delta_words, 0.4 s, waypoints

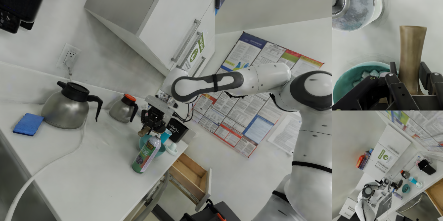R 31 241 652, 4 100 0, -98 3 18, 35. Camera 381, 9 15 98, 85 -53 0

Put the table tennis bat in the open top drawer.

R right 160 up 1 away 91 tipaway 2 cw 14 tipleft 1 close 35
